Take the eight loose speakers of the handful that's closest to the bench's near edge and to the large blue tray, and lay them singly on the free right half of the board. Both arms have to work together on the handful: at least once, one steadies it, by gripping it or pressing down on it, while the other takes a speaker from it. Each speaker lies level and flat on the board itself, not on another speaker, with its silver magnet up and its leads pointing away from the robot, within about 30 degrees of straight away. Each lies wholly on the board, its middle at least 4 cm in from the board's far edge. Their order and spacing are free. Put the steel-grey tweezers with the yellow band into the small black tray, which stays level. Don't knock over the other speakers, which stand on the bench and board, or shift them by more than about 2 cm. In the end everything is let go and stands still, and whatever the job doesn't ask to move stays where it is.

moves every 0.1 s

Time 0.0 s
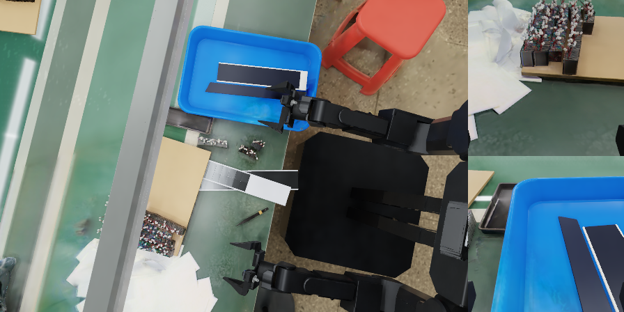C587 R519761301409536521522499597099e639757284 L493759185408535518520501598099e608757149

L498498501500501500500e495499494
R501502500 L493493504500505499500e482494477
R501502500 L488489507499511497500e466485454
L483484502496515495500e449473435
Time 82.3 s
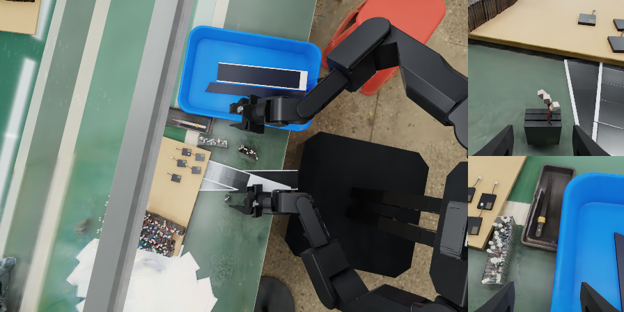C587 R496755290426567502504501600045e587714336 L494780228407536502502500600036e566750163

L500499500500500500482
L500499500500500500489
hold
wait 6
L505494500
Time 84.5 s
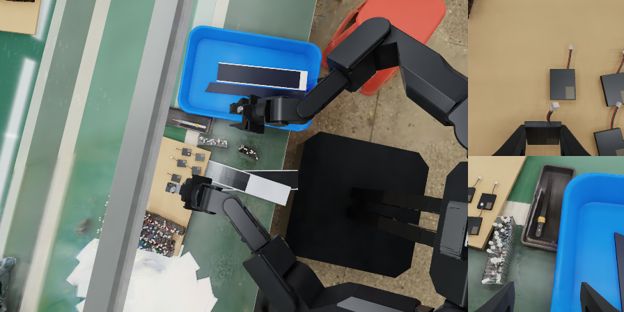C587 R496755290426567502504501600045e587714336 L457774238445582515526499597023e530719173

L470529492498495496500
L475519493499495497500
L477511493499495498500
L482510494499496498500
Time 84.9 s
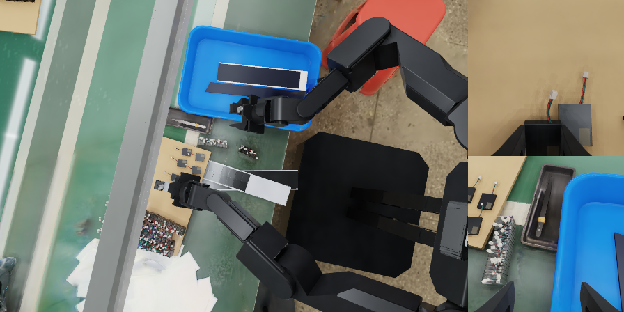C587 R496755290426567502504501600045e587714336 L449779239446583514525500597023e528714183

L484510493499496498500
L491509492499496498500
L497508490499496498500
L498504491
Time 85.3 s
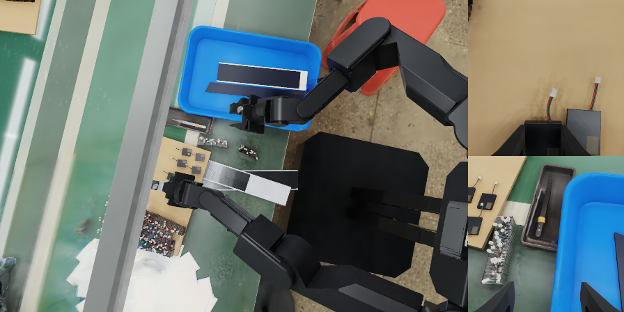C587 R496755290426567502504501600045e587714336 L445780239446583512523501597023e527710189

L499503494
L499503494
L499503494
L499503494
L499503494
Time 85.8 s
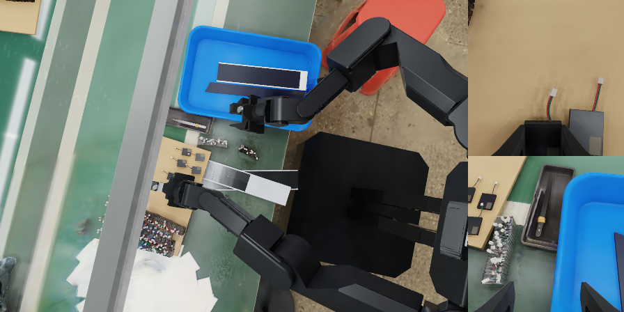C587 R496755290426567502504501600045e587714336 L445780238446583512522500598023e527710189

L499502496
L500501497
hold
hold
hold
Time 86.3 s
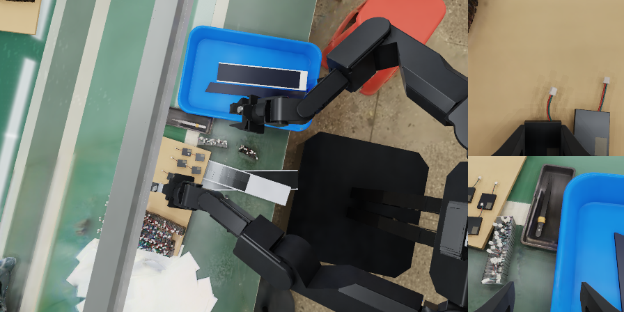C587 R496755290426567502504501600045e587714336 L445781238446584512522500598023e527710189

L502492501500501500522
L504485499500501500522
L512471499501501503515
L521462499501500506500
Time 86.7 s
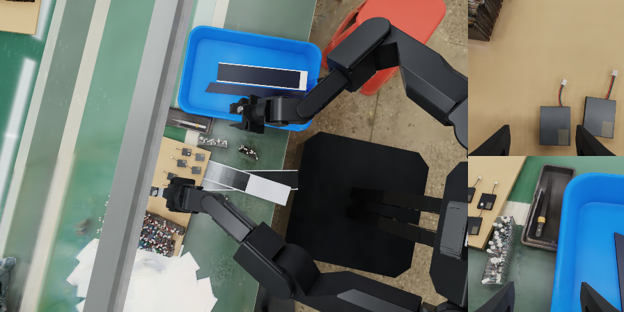C587 R496755290426567502504501600045e587714336 L448775234447585508516501599044e527714181

L541469504503501513500
L557478507504500517500
L573489506504499518500
L577492503504499519500
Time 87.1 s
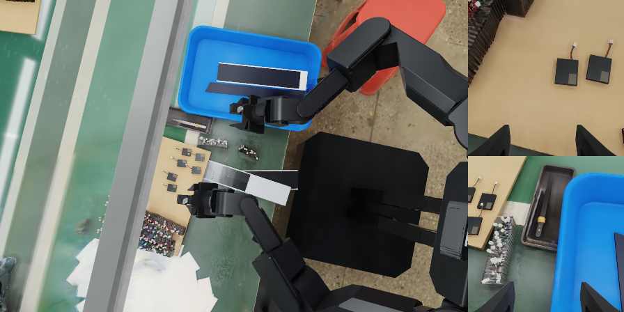C587 R496755290426567502504501600045e587714336 L462768230432573503508503600044e534725168

L574490504504499518500
L569489503504498517500
L563502505504500520500
L561518503503502522500
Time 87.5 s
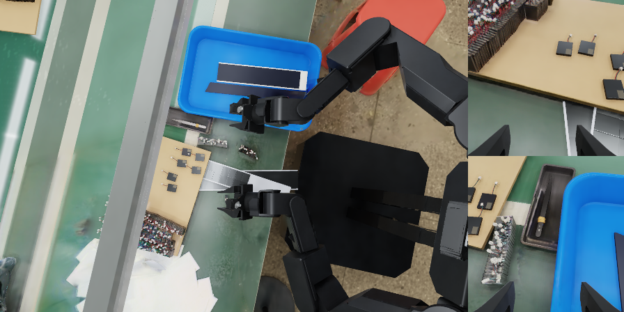C587 R496755290426567502504501600045e587714336 L489766227410544501502501600044e551741163

L541539501501501512500e567543502
L516542506502501505500e551529511
L490524504502498504500
L485515499
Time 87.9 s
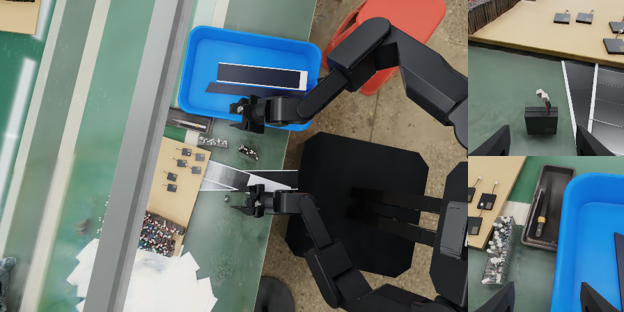C587 R496755290426567502504501600045e587714336 L495779228407536503503500600044e569752163

L492507499
L498501503
L500497507
L500496507
L500496507
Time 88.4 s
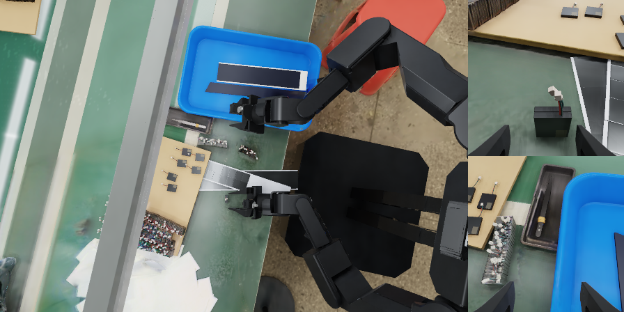C587 R496755290426567502504501600045e587714336 L494781227407536502502501600044e569752163

L500497507
L500497505
L499498503
hold
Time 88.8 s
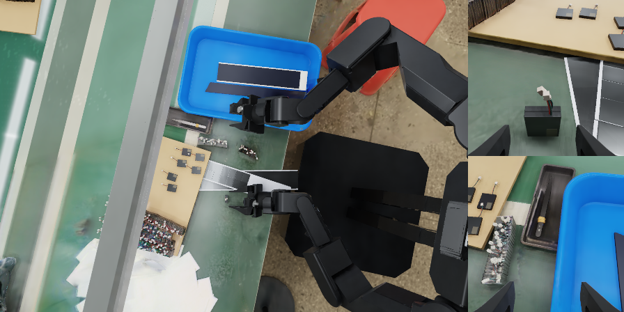C587 R496755290426567502504501600045e587714336 L494781228407536502502500600044e569752164

L499498500
L499498500
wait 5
L498499500
L495499500
L495499499
L498501498
L500504498
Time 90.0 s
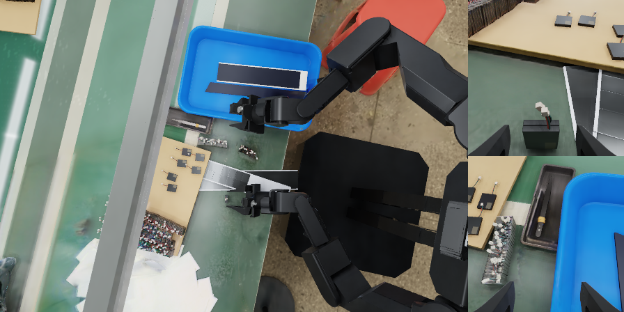C587 R496755290426567502504501600045e587714336 L492779228406535503503499600044e568751165

L501505498
L501505498
L501504498
L501503499
L501502499
L501502499
L501502499
hold
hold
L501500500
L502501500
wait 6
L502501500
L503501499
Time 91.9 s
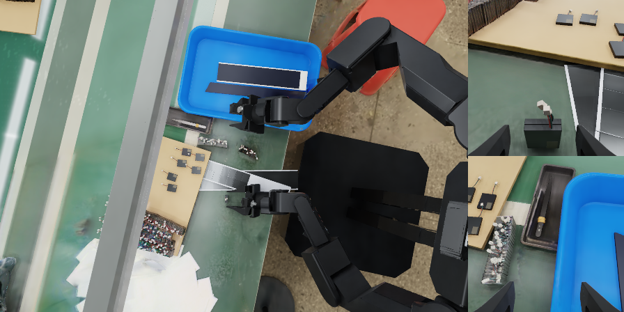C587 R496755290426567502504501600045e587714336 L492780228407535502502500600044e568751165

L503502500
L502501500
hold
hold
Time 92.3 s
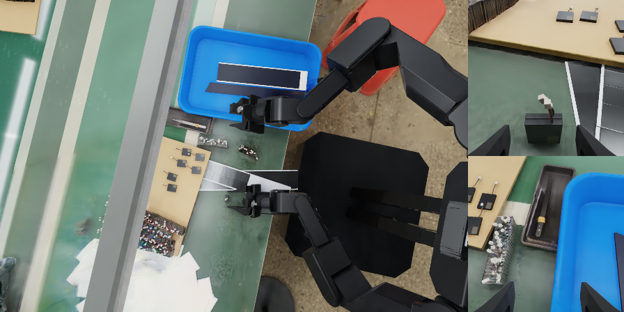C587 R496755290426567502504501600045e587714336 L493780228407536502502500600044e568752164

L500499500500500500477
L501499500500500500477
L500500500500500500486
hold
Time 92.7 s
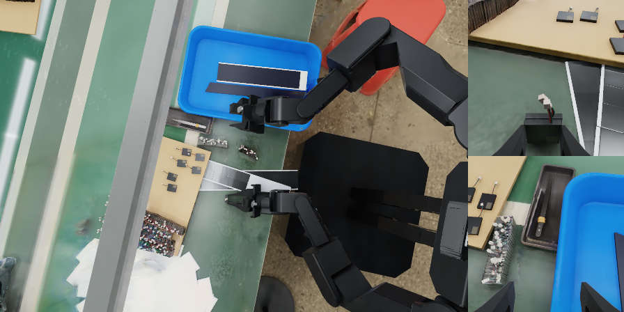C587 R496755290426567502504501600045e587714336 L493780228407536502502500600023e568752164

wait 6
L506493500
L512486500
L511468504501501491500
L506455502501502482500
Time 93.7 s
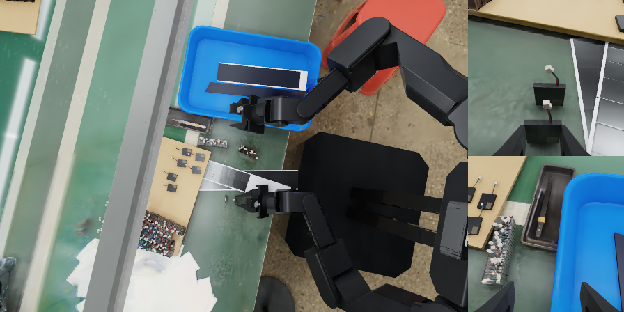C587 R496755290426567502504501600045e587714336 L500779227414551499500502600023e564749164

L477448511500506481500
L457456519500508479500e435454505
L453482520498508474500e451460514
L455503514496505471500
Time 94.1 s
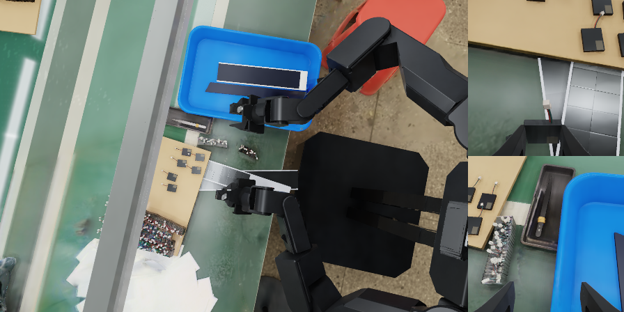C587 R496755290426567502504501600045e587714336 L489769234440580508514500599023e542733165

L450507514494505471500
L446502519496505472500
L449509512497501482500
L457523504496498489500
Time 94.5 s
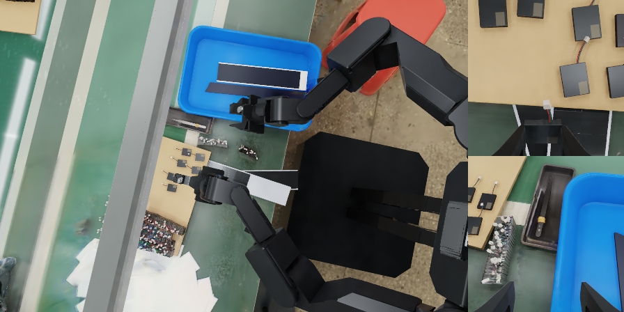C587 R496755290426567502504501600045e587714336 L471772243469595509524499597023e530719177

L474531498497497493500
L481527496497496496500
L485515498499497498500
L487510497499497499500
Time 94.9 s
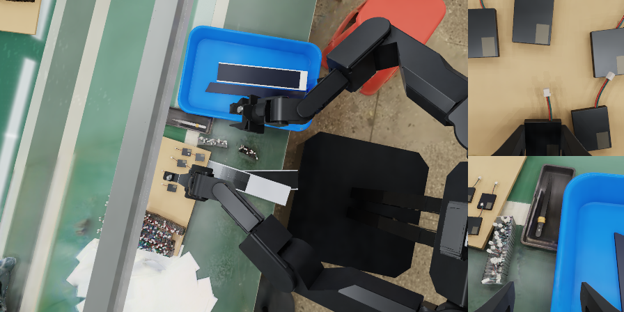C587 R496755290426567502504501600045e587714336 L465781243473596507523500597024e529715187

L493506497
L496503497
L498501498
L498501498
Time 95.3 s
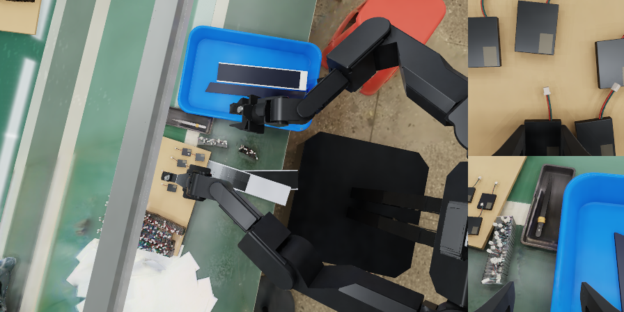C587 R496755290426567502504501600045e587714336 L464782243473596506522500597023e529714188

L498500498
L498500498
L499501498
L499501498
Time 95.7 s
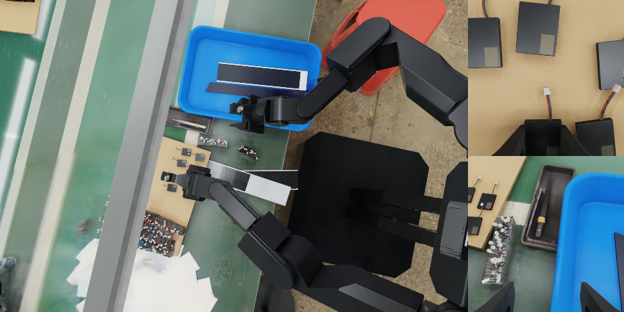C587 R496755290426567502504501600045e587714336 L463782243473596506522500598023e528714188

L501492498499499500523
L503482499499500500523
L511467498501500509515
L518457491503499518500
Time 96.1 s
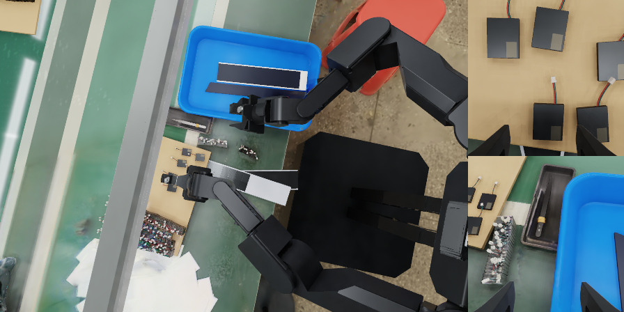C587 R496755290426567502504501600045e587714336 L464774241468595503516502599045e529716184

L535470486505498526500
L548480484505497533500
L558486486506497537500
L563488485507497538500
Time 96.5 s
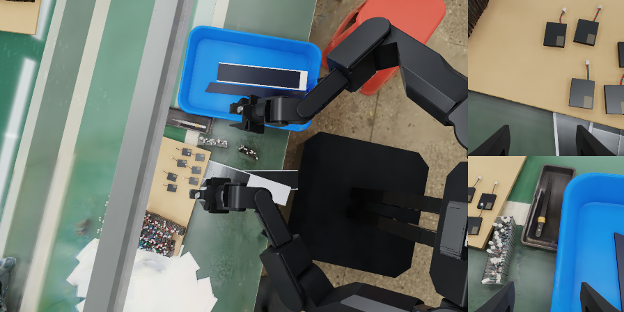C587 R496755290426567502504501600045e587714336 L473768233437577500506505600045e537729170

L566498488506498535500
L565510493505500530500
L540527499503501521500
L521542503503501511500
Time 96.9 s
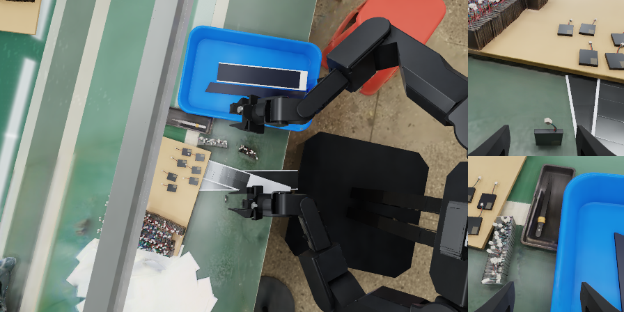C587 R496755290426567502504501600045e587714336 L494774228408538502503501600045e564749162

L499532502502499504500
L489520499
L490505498
L495499501
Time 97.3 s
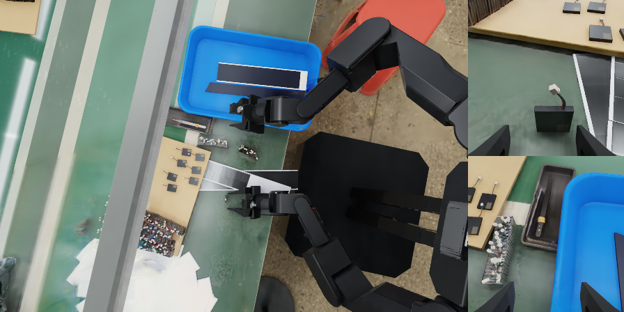C587 R496755290426567502504501600045e587714336 L493783226407538501501501600045e569752164

L498493506
L498493506
L498493505
L497493505
L497494504
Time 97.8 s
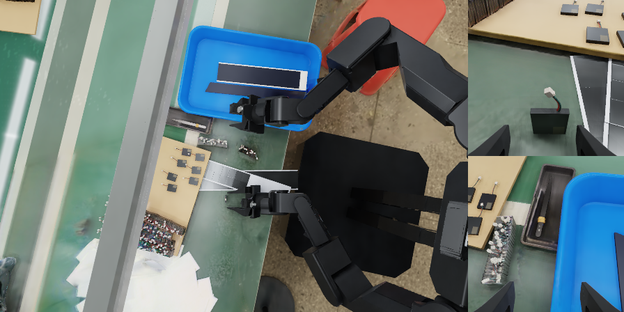C587 R496755290426567502504501600045e587714336 L492782227407537501501501600045e569752165

L498495503
L500497502
L501498501
hold
L499498501
L498497502
L498497501
L498497501
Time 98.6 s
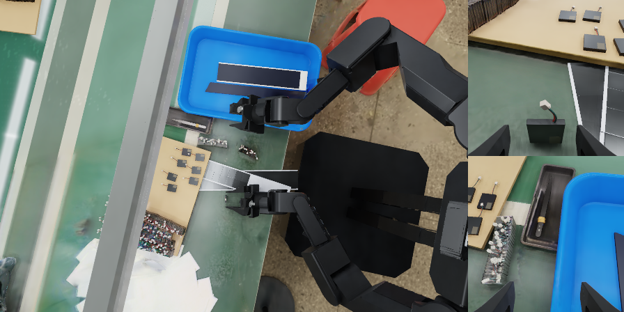C587 R496755290426567502504501600045e587714336 L491781228407536501501500600045e568752165

hold
hold
hold
L500499501500501501477
L500499501500501501477
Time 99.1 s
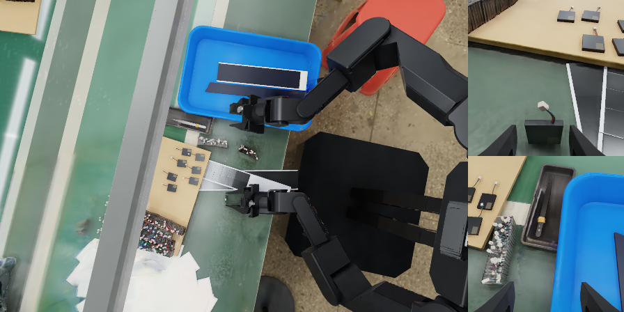C587 R496755290426567502504501600045e587714336 L491781228407536502502500600029e568752165

L500500500500500500486
hold
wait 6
L500492500500501498500
L499484500500501496500
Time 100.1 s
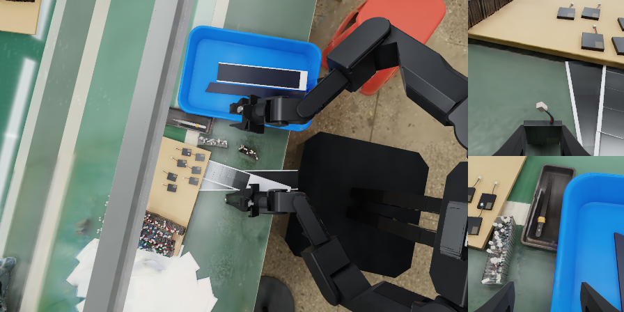C587 R496755290426567502504501600045e587714336 L492780229408540502502499600023e566750165

L491470500499503490500
L484465496498503483500
L469466496497505481500
L465479501496507477500
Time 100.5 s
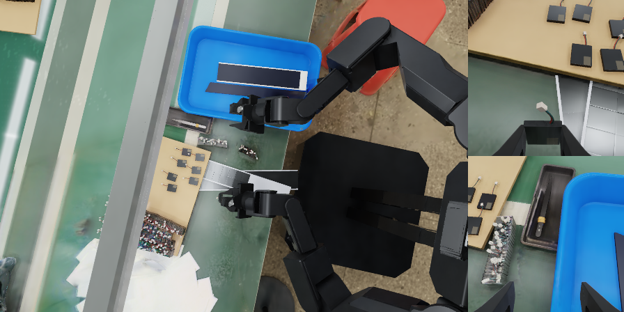C587 R496755290426567502504501600045e587714336 L487771230422562506506499600023e551741162

L466496498494507473500
L464505491492506472500
L459511484492503472500
L455513482492501472500
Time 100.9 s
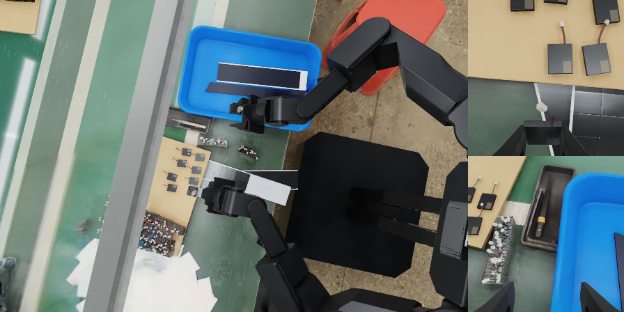C587 R496755290426567502504501600045e587714336 L476770234460591511523498597023e534724166

L457521485493498481500
L464528493495497490500
L480533497497498493500
L486533492497496495500
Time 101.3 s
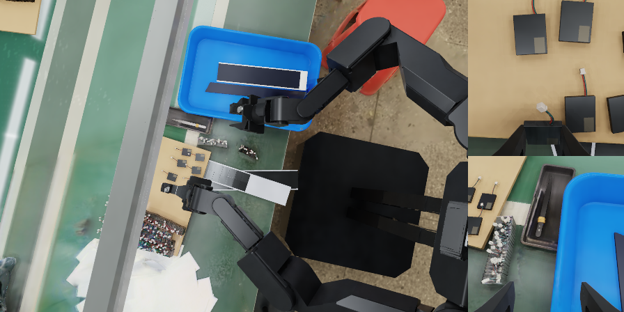C587 R496755290426567502504501600045e587714336 L463777235471595508525499597023e528716176

L488524490498496497500
L489515491498496498500
L495512491498497498500
L500511491499498498500
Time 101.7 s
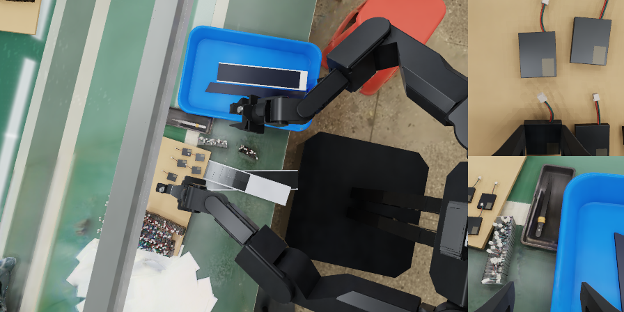C587 R496755290426567502504501600045e587714336 L460780235472596507523500597023e527714180

L501509491
L501509491499498498500
L501508491499498498500
L501509491499498498500
